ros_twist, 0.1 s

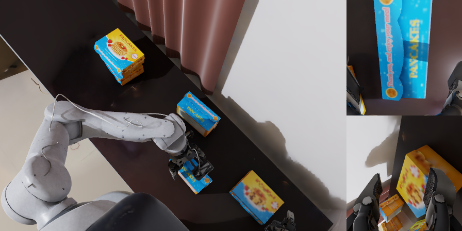R 468 -287 125, 70 22 -68, -65 -21 -73, 60. L 339 77 131, 0 -46 -89, -100 3 -1, 120. Camera 200 7 1344, 18 20 -96, 74 -67 0

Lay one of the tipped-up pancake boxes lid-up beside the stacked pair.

right_twist: {linear: {x: 0.000, y: 0.000, z: 0.000}, angular: {x: 0.00, y: 0.00, z: 0.00}}
right_gripper: {position: 0.060}
left_twist: {linear: {x: 0.004, y: -0.030, z: -0.091}, angular: {x: 0.04, y: -0.02, z: -0.03}}
left_gripper: {position: 0.120}
